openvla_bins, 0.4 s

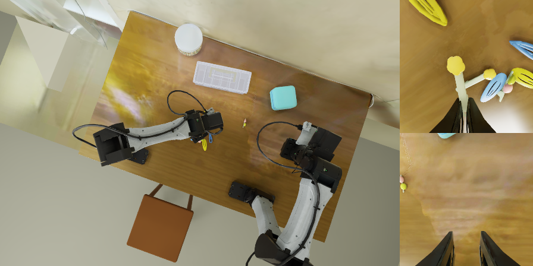R 331 47 761, 8 -21 97, 94 33 -1, 27. L -24 -14 892, -2 4 100, 57 82 -3, 8. Camera 942, -1 -4 -100

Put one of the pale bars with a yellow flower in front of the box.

128 128 128 128 128 128 71 168 116 124 129 126 79 12
